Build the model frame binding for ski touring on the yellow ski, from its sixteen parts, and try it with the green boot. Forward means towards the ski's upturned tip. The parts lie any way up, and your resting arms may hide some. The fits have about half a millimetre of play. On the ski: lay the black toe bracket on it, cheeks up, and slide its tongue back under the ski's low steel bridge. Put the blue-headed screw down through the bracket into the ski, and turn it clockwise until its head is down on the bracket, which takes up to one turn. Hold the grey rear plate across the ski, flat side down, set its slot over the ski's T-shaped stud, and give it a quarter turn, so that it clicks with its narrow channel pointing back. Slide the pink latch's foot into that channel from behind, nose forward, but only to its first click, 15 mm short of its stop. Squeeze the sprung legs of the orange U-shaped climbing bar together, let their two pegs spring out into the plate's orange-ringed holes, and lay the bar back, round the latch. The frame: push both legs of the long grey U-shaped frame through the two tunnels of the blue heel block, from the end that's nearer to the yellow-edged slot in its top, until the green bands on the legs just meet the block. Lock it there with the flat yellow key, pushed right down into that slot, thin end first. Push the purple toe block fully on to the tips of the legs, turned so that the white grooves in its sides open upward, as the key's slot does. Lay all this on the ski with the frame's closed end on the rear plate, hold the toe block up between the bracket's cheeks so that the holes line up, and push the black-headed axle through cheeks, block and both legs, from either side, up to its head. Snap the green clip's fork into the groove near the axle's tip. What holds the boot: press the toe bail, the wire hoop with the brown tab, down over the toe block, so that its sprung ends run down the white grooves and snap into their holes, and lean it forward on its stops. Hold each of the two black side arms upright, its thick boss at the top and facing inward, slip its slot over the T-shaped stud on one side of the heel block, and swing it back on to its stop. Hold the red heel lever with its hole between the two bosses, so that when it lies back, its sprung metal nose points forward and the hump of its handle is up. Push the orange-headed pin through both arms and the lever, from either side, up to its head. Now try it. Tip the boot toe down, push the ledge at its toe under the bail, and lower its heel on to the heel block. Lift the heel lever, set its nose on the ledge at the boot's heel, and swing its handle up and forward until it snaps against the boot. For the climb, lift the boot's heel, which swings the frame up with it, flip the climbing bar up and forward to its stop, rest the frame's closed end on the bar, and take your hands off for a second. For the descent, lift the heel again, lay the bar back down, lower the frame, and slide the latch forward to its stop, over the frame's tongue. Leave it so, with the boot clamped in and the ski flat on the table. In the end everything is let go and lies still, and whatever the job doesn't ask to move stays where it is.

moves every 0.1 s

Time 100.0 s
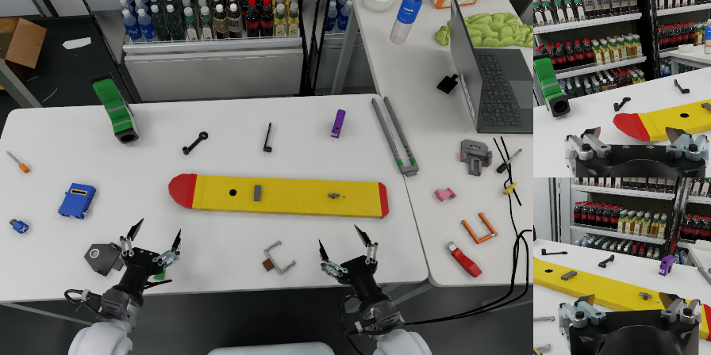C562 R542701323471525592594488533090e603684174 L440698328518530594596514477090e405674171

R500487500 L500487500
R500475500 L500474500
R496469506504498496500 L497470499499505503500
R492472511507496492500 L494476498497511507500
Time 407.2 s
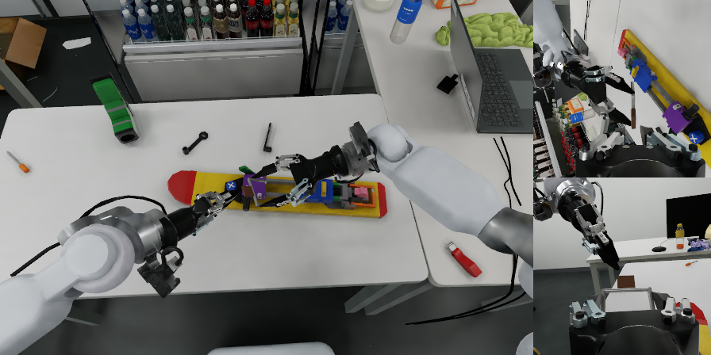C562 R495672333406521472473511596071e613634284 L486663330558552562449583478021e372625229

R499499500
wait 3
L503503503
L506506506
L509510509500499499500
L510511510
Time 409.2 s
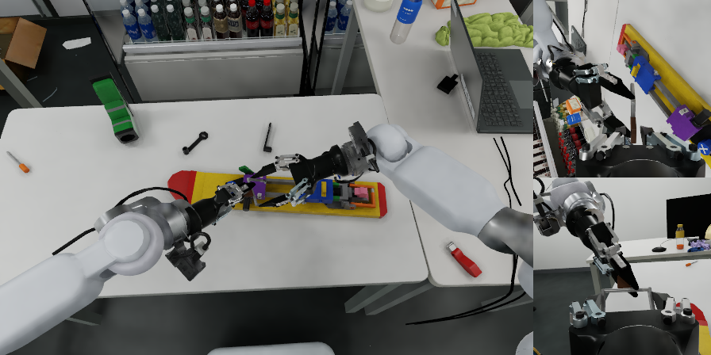C562 R495672333406521472473511596071e613634284 L494671338558552563450583477021e377630241

hold
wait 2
L500500500500499500480
L500500500500499500480
L501500499500500500490
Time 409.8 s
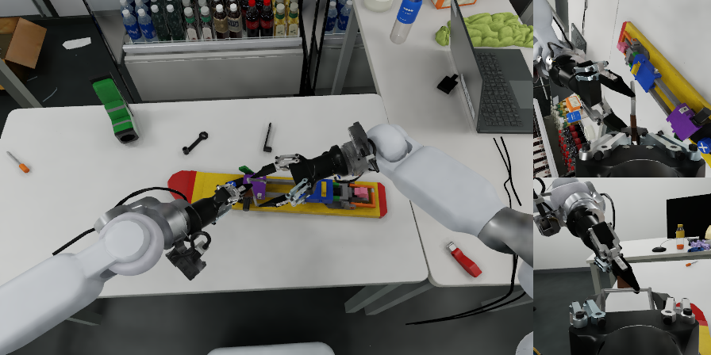C562 R495672333406521472473511596071e613634284 L493670339557552564450584477007e377630241

L501500499500500500494
L501500499500500500494
L501500499500500500494
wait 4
R500500500500500500514
R500500500500500500512
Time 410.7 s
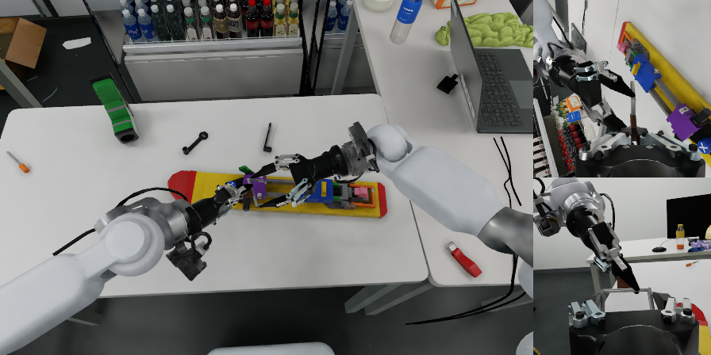C562 R495672333407521472473511596073e613634284 L493670339557552564450583477007e377630241

R500500500500500500509
L499500501
R506499502 L499500502
R512497503 L499500501
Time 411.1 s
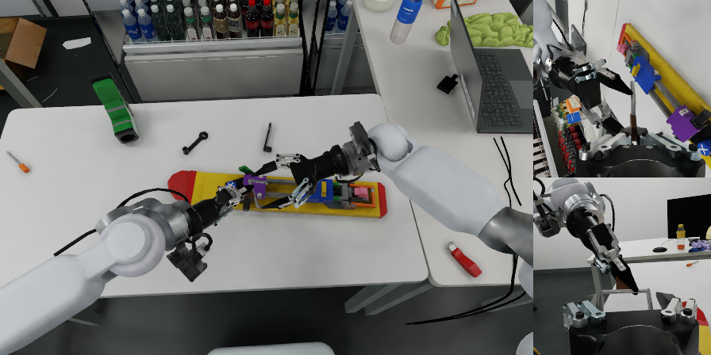C562 R496671333407521471473511596082e613634284 L494671338557552563450583477007e377630241

R517496506
R518496506
R519496506
R519496506
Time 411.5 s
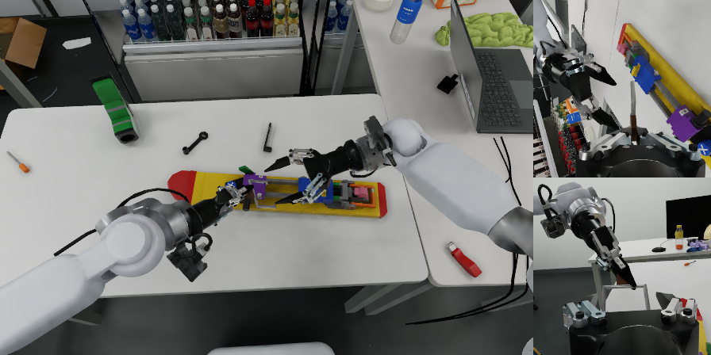C562 R502670335407521471473511596082e615633283 L494671338557552563450583477007e377630241

R518493511501501498500 L500502504500502504494
R517490514502502495500 L501504508500503508494
R512502522505504491500 L502504512501504511494
R506517527506505488500 L503505513501505513494
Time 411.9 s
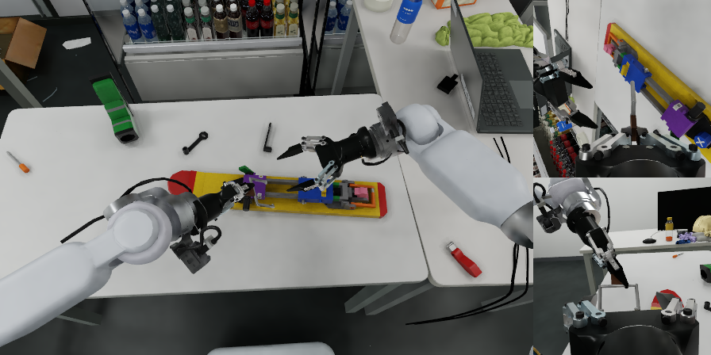C562 R509669343408531477478508597082e616628283 L494673341553559560438576479007e379630247

R502518520504504490500 L502503511500503510494
R501517520504504490500 L502503511500504510494
R502522525506505488500 L502506512501505512494
R500518521505503490500 L502504512501503510494
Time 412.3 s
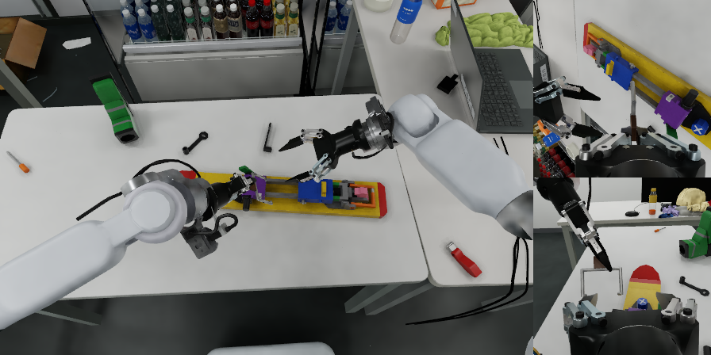C562 R509677353412546486485503599082e613625286 L495676345546568557426565483007e384628256

R501518520504503490500 L502505511500504510494
R502523526505505487500 L502506513500505513494
R501518521505504489500 L502504512501503511494
R500518520505504490500 L503503511501504510494
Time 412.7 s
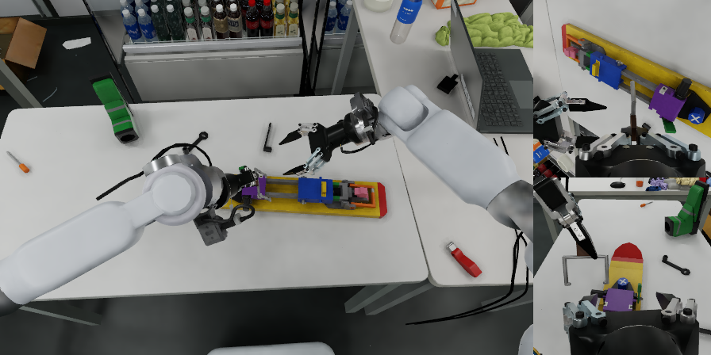C562 R510685362420560495492497600082e609622289 L496679349538575554415552488007e390626264

R502523525506505488500 L501507512500505513494
R501519520504504490500 L501504512500504511494
R501518520504504489500 L502504511501504510494e517499517
R503523525506505487500 L501506513501504513494e520499519
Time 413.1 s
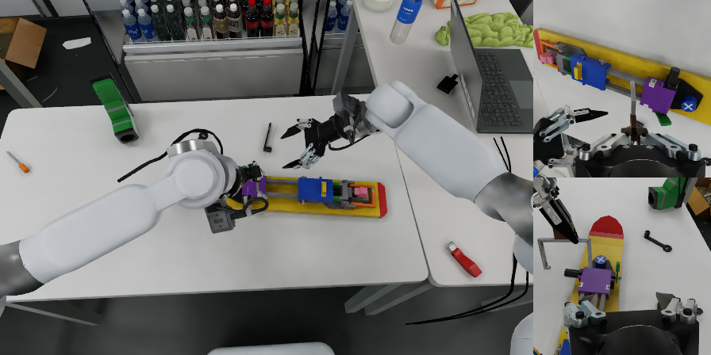C562 R511693372431572506498490599082e603620292 L496682353528581552407536494007e397624272

R500518520505503490500 L504505510500503510494
R501519520505504490500 L503504511500504510494
R503522525506505488500 L500507513500505513494
R500517518504503490500 L502505511501504511494
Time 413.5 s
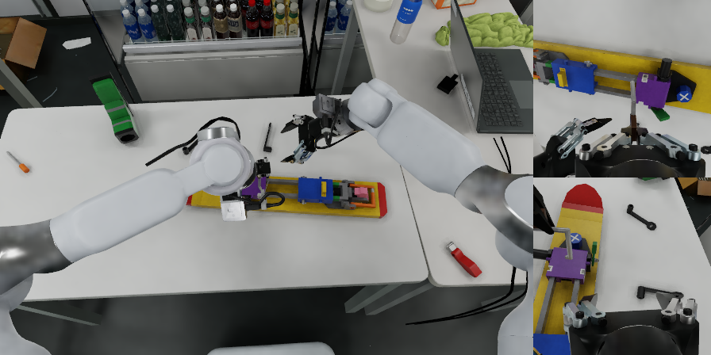C562 R510701380443581516502482598082e596619294 L498685357518585550402521500007e405622279

R500514516503503491500 L501506511501504512494
R503514517504504492500 L500508512500504513494
R501510511503502495500e490506503 L502505509500503509494
R501506503 L499507506501502506494
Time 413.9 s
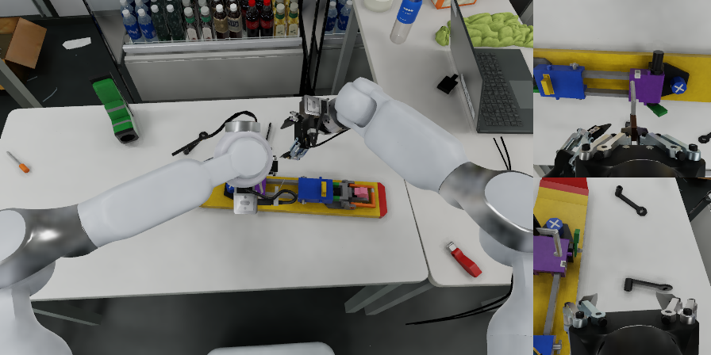C562 R511704386451585522503477597082e591620296 L498688361508587550400506505007e413620284

R500503500 L499509504501501505494
R500503499 L500510502500501504494
R500503499 L500509502500501503494e507494504
R499503498 L499508502500501503494e505493503
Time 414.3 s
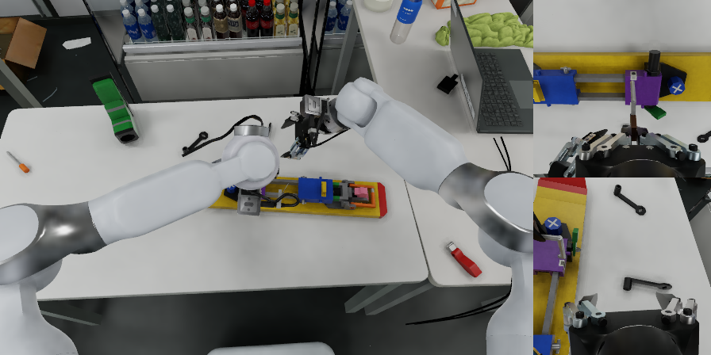C562 R511705386451585522504477597082e591620296 L498692362504587550400501507007e415620286

R499502498 L500506501
R499502499 L500505501
L500506500
L500505500
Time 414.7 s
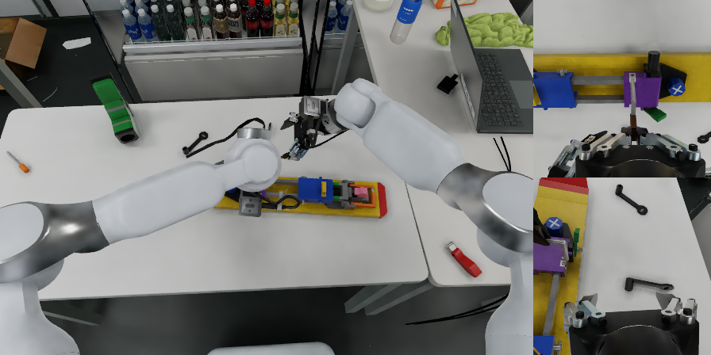C562 R511705386451585522503477597082e591621296 L498694362503587550400499507007e416620286

L500503500
hold
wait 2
L500505500499501500494
L500510500
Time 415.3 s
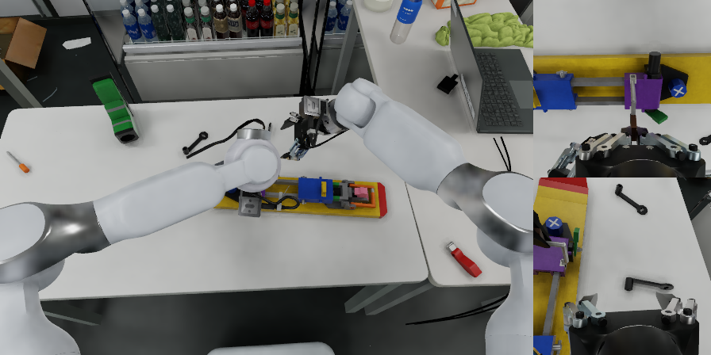C562 R511705386451585522504477597082e591621296 L498695362504587549400500508007e416620286

L498510500
L499507499
L499503500
L498502501
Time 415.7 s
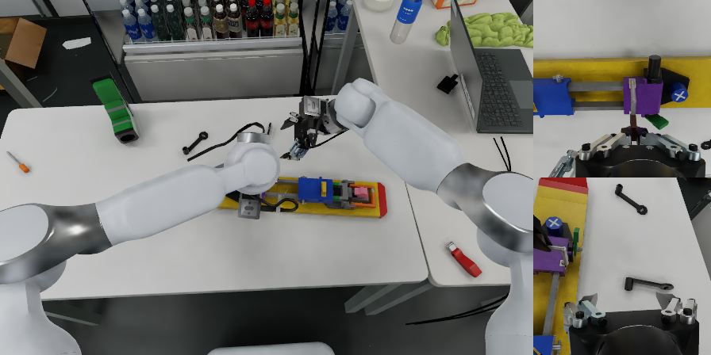C562 R511705386451585522504477597082e591621296 L498698362504587549400500508007e416621286

L499501500
L500501498
L501501499
L502501499
